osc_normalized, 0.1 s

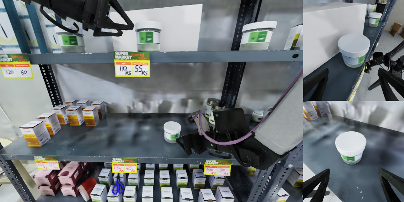R 321 -132 64, 74 50 -44, 56 -83 0, 90. L 279 85 441, 47 -81 -35, -86 -50 2, 90. Camera -80 -4 377, 93 4 -37, 3 -100 -1

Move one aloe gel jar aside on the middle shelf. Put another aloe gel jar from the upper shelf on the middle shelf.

[0.000, 0.000, 0.000, 0.000, 0.000, 0.000, -1.00, 0.000, 0.000, -0.003, 0.009, 0.003, 0.001, -1.00]
